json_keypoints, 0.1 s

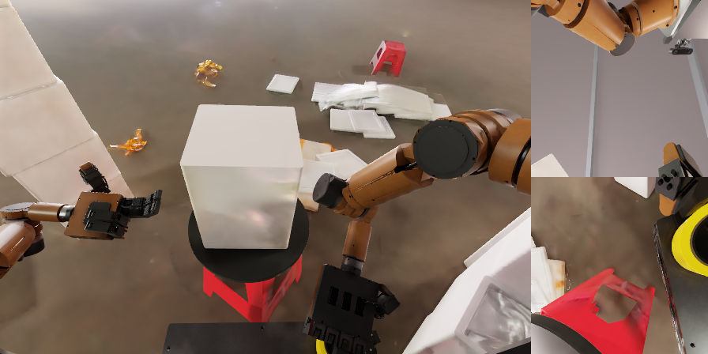R 258 -200 -26, 19 -14 -97, 51 -83 22, 150, tips -94 -46 167, -181 -204 116, -158 -228 111, -37 -90 43, -19 -109 36. L 525 398 223, -7 -14 99, -62 -77 -15, 151, tips -95 46 167, -181 205 115, -157 229 111, -37 90 43, -18 109 35. Base. Head 0 46. Camera 95 3 690, 69 -2 -72, -1 -100 1
{"right": {"points": [234.7, -183.3, 90.1, 214.3, -129.4, -45.1, 301.4, -270.5, -7.7], "thumb": [-93.8, -45.9, 167.0], "index": [-181.4, -203.9, 115.8], "middle": [-158.3, -228.2, 111.5], "ring": [-37.2, -90.3, 42.7], "little": [-18.6, -109.0, 35.6]}, "left": {"points": [534.0, 414.7, 104.1, 471.8, 332.9, 209.7, 578.5, 464.0, 235.6], "thumb": [-95.3, 46.0, 167.0], "index": [-181.2, 205.3, 115.2], "middle": [-157.2, 228.8, 111.4], "ring": [-36.7, 90.5, 43.1], "little": [-18.4, 109.2, 35.1]}, "base": [0.0, 0.0, 0.000], "head": [0.000, 0.798]}

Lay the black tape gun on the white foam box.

{"right": {"points": [232.1, -181.9, 88.0, 211.0, -128.3, -47.4, 298.7, -269.1, -9.9], "thumb": [-94.7, -46.0, 167.0], "index": [-180.9, -203.3, 115.9], "middle": [-157.6, -227.4, 111.7], "ring": [-37.3, -90.4, 42.9], "little": [-18.7, -109.2, 35.7]}, "left": {"points": [533.9, 414.3, 104.2, 471.8, 332.7, 210.0, 578.5, 463.8, 235.7], "thumb": [-95.1, 46.3, 166.9], "index": [-181.0, 205.1, 115.1], "middle": [-156.6, 228.0, 111.3], "little": [-18.7, 109.4, 34.5]}, "head": [0.000, 0.797]}
